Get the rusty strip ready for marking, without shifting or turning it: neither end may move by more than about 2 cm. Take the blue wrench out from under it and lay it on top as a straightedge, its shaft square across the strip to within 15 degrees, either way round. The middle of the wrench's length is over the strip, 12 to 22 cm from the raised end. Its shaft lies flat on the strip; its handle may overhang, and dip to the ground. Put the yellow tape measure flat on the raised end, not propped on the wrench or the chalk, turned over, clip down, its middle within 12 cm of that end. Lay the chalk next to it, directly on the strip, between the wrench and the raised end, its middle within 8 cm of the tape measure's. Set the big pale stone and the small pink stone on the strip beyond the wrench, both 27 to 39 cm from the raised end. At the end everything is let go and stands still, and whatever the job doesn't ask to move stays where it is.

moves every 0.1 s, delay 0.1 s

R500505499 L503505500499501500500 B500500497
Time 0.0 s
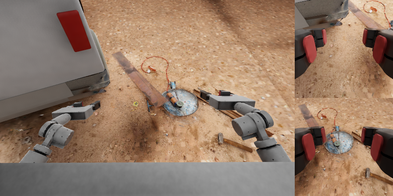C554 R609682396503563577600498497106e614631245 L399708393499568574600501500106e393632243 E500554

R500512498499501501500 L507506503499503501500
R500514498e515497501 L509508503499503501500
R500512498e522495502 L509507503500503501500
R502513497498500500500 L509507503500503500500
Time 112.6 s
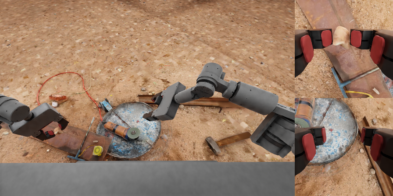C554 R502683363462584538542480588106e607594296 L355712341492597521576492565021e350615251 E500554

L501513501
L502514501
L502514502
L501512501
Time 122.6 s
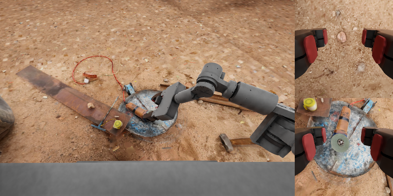C553 R508686368462584538542480588106e613597301 L309724252502597526600500491106e361598185 E500554

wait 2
L499504501500502500500
L498507501500504500500
L498508502500504500500
L499507502500504500500
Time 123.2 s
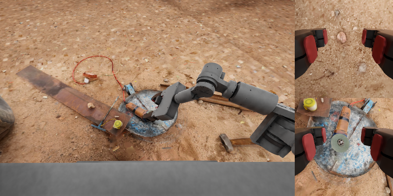C553 R508686368462584538542480588106e613597301 L309726252503596526599500488106e360598186 E500554

L499506502500504500500
L499506501501503500500
L499504501
L499504501500502500500
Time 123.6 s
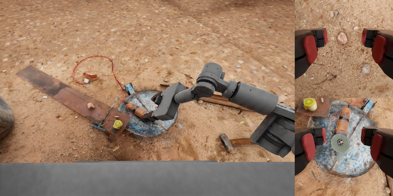C553 R508686368462584538542480588106e613597301 L308728253505596527599500483106e359599188 E500554

L499504501
L499504501500502500500
L499504501500503500500
L500504501
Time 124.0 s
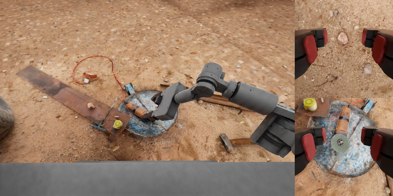C553 R508686368462584538542480588106e613597301 L308730253506596526598500479106e357599190 E500554

L500503501500502500500
L499503501
L499504501500502500500
L499504501
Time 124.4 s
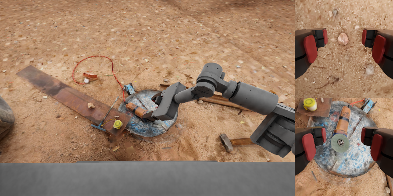C553 R508686368462584538542480588106e613597301 L308731254506596526597500477106e356600191 E500554

L499504501500502500500
L499504501500502500500
L500504501501502500500
L500502500
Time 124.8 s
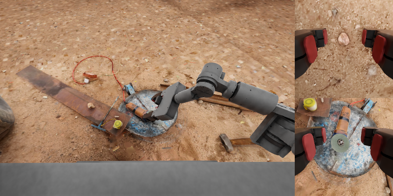C553 R508686368462584538542480588106e613597301 L307733254507596526597500474106e355600192 E500554

hold
hold
hold
L499504500500500500460
L499507500500500499460
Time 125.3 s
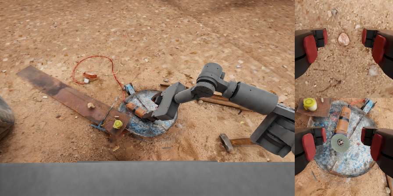C553 R508686368462584538542480588106e613597301 L307734254507596527596500474086e355600193 E500554

L499506500500500499480
L499504501500500500489
L500503501
L500503500500500500488
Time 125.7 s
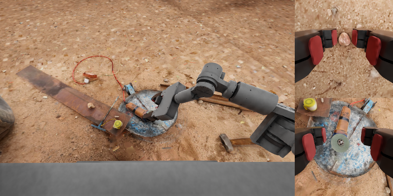C553 R508686368462584538542480588106e613597301 L307735254508596527596499474050e355601194 E500554

L500503500500500500479
L500503500
L500503500500500500505
L500502500
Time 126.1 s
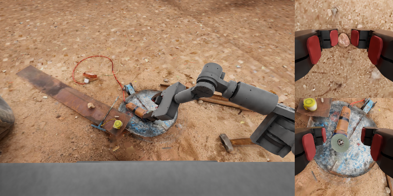C553 R508686368462584538542480588106e613597301 L307736255508596527596499474027e354602195 E500554

L500502500
hold
L500502500
L500502501500500500493
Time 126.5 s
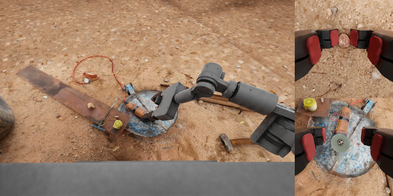C553 R508686368462584538542480588106e613597301 L307737255508596527596500474022e354602195 E500554

L500502501500500500492
L500503500
L500503500500500500505
L500502501
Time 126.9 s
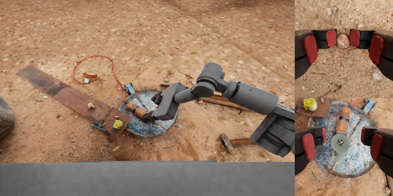C553 R508686368462584538542480588106e613597301 L307738255508596527596499474012e354602196 E500554

L501502501500500500496
L500503501
L500502501
L500502500
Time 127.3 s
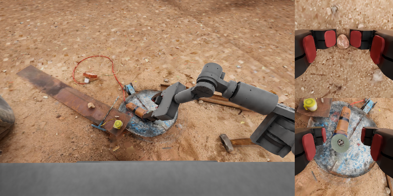C553 R508686368462584538542480588106e613597301 L307739255508596527596499474005e354603196 E500554

L500497500
L500493500
L502490498
L505488498
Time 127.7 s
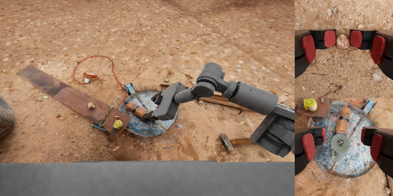C553 R508686368462584538542480588106e613597301 L307736256508596528596500473003e355602195 E500554

L505488497
L505488497
L505487497
L504487496
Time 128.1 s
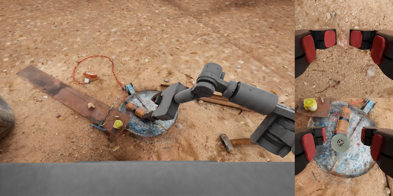C553 R508686368462584538542480588106e613597301 L309731255508596528596500473003e356600191 E500554

L505488496
L505489497
L503494498
hold
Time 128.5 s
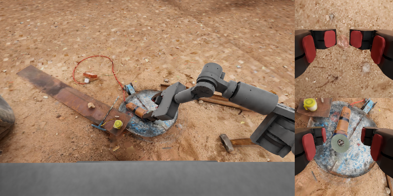C553 R508686368462584538542480588106e613597301 L311727254508596527596500473003e358598188 E500554

hold
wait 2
L504501505501499499497e503504500
L518502520504495496497e512515503
L537501540507490493497e523528506
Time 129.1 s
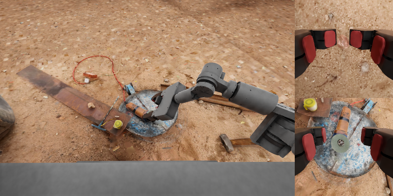C553 R508686368462584538542480588106e613597301 L314727256509595529597498477003e362602189 E500554

L553499559510487489497e533539513
L564495573512485485497e541546524
L572487585512484483497e547549535
L577479591512484481497e553546544
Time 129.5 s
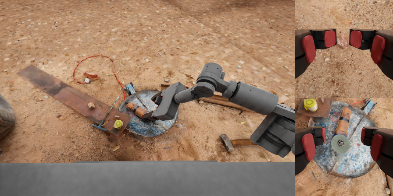C553 R508686368462584538542480588106e613597301 L341724286519586547598480497003e377618198 E500554

L577470593512485480497e555539552
L575462588511486480497e554530555
L569459579509489481497e550520554
L558460565507492484497e542512548
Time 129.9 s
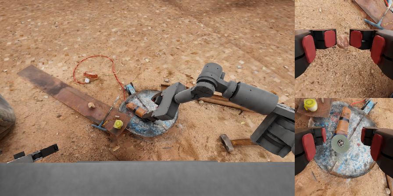C553 R508686368462584538542480588106e613597301 L373709324531569565586451511003e398631218 E500554

L543466547505494488497e532505537
L525479528503496493497e520502522
L510493510501499497497e507500508
L502499502
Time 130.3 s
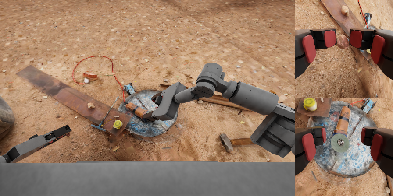C553 R509686368462584538542480588106e613597301 L385699338535562570580441512003e408633230 E500554

hold
hold
hold
L501502501e500500501
L506505507498501499497e497501504
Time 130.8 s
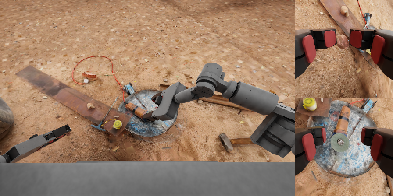C553 R508686368462584538542480588106e613597301 L385699338535562570579441513003e408633231 E500554

L513509514496502497497e492502509
L518513520494502497497e489502514
L521516524492503497497e487502518
L523519526490504498497e483501522
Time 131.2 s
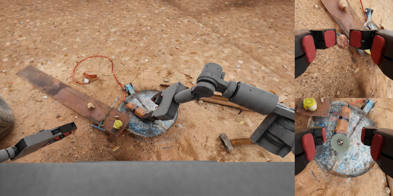C553 R508686368462584538542480588106e613597301 L393705345541566563577438515003e404634236 E500554

L523520528490504501497e482500525
L520521529490504504497e483499527
L516521528489504506497e481497530
L510519529490504509497e480495532
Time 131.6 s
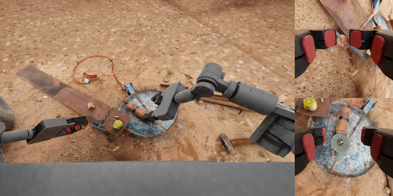C553 R508686368462584538542480588106e613597301 L402713355542575550579442520003e398633245 E500554

L503516529492503512497e482494531
L496512530494502514497e484492530
L491508530496502515497e485491529
L487504530498501515497e487490526
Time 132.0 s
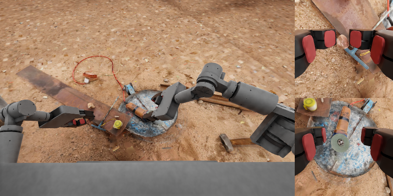C553 R508686368462584538542480588106e613597301 L402720369527588538590463523003e390630259 E500554

L486500530500501515497e489491523
L486497527501501513497e491491520
L488495523502501511497e493493516
L490495518502500508497e495495511
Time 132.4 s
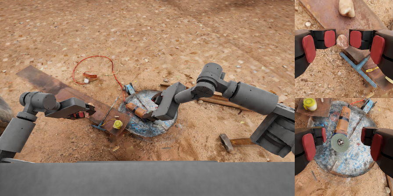C553 R508686368462584538542480588106e613597301 L397720380510592539596480522003e386627268 E500554

L494497511501500505497e497497507
L497499505e499499502
hold
hold
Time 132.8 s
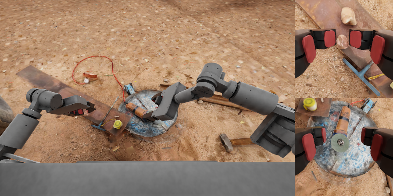C553 R508686368462584538542480588106e613597301 L395719383506592539596485522003e385625271 E500554

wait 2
L502505502
L504511504
L505512505
L505512505
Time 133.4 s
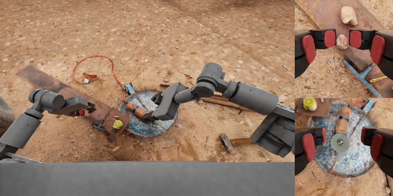C553 R508686368462584538542480588106e613597301 L396723384506592539596485522003e386625272 E500554

L505512506
L504509504
L502507502
L501508501
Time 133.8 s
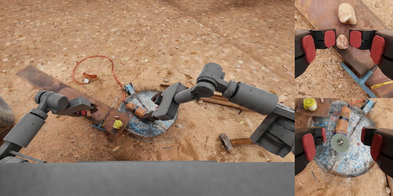C553 R508686368462584538542480588106e613597301 L397727385506592540596485522003e387625273 E500554

L501502500501501500514
L500495500501500500509
L500493500500500500540
L499494500500500500540
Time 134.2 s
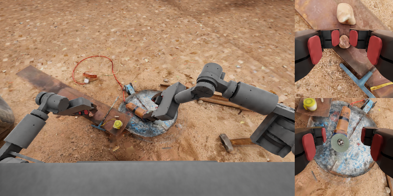C553 R508686368462584538542480588106e613597301 L397726385506591540597485521038e387625272 E500554

L499491499500500500540
L498487499500500500540
L498487499500500500536
L498487499500500500518
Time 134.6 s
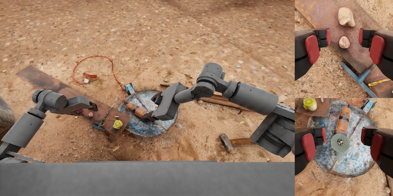C553 R508686368462584538542480588106e613597301 L397722386506591540597485521097e386625272 E500554

L498487499
L498487499
L498487499
L498490499
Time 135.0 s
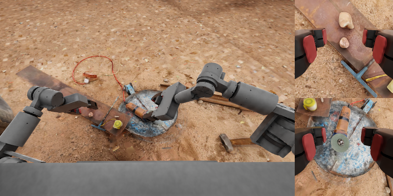C553 R508686368462584538542480588106e613597301 L396716385505591541597485521106e385624272 E500554

L499495500
hold
hold
hold
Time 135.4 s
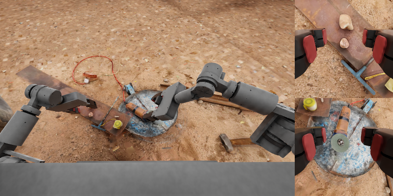C553 R508686368462584538542480588106e613597301 L395714385505591541597485521106e384624272 E500554

hold
L496498495e497501496
L484493482499499499500e489504486
L472486470e481506476
L467483462e478506469
L470482464500501501500e480505470
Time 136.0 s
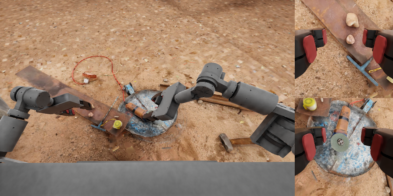C553 R508686368462584538542480588106e613597301 L387709377506591540596484522106e380625267 E500554

L481487476e486503479
L493496490e494501490
L499500498
hold
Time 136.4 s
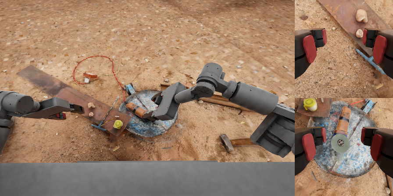C553 R508686368462584538542480588106e613597301 L380705369505591540596485522106e374626260 E500554

hold
hold
hold
hold
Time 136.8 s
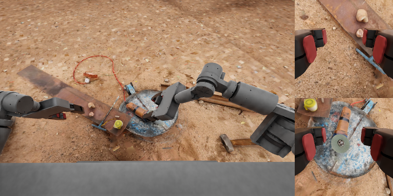C553 R508686368462584538542480588106e613597301 L380705369505591540596485522106e374626260 E500554

hold
hold
hold
hold
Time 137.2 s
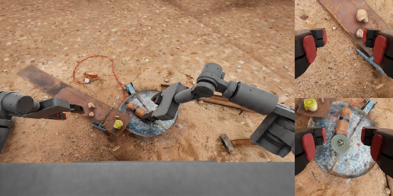C553 R508686368462584538542480588106e613597301 L380705369505591540596485522106e374626260 E500554

hold
hold
hold
hold
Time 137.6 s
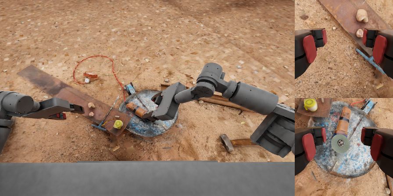C553 R508686368462584538542480588106e613597301 L380705369505591540596485522106e374626260 E500554

done
